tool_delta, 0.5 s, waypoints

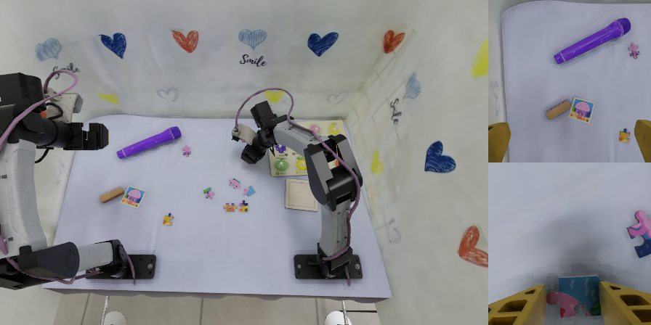R 27 869 496, -40 90 14, 43 5 90, 38. L -399 599 381, 0 89 47, 100 -1 1, 94. Camera 907, 1 89 46, 100 -1 0

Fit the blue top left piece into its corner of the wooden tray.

R367456417511517473495 L500500500
